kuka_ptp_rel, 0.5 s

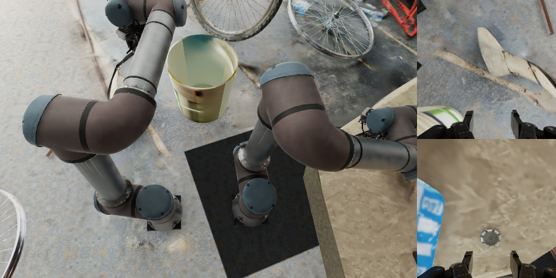R joints 3 -87 111 -111 -76 -99, 225 -638 185, 24 5 -97, -22 98 0, 51. L joints 79 -81 80 -82 -84 25, 548 236 331, -9 12 -99, 59 81 4, 52. Camera -186 14 1043, 45 -3 -89, -5 -100 1

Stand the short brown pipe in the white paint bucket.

L: PTP_REL {A1 11.64, A2 8.66, A3 0.92, A4 -5.66, A5 5.17, A6 6.75}
L: GRIP(51.9)
